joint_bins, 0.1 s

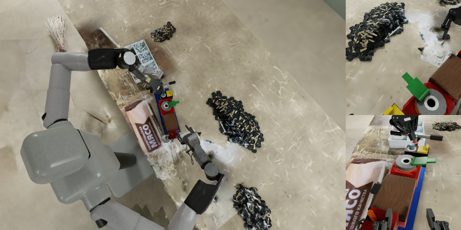R joints 80 61 -84 -82 65 8 65, 464 -120 155, 6 91 -41, 100 -7 -2, 51. L joints -87 60 79 -100 -67 48 -35, 497 115 161, 33 -62 -71, -88 -47 0, 0. Camera 336 -203 1046, 15 20 -97, 83 -56 1

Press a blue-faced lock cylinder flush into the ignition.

128 128 128 128 128 128 128 190 129 128 128 128 128 126 129 0
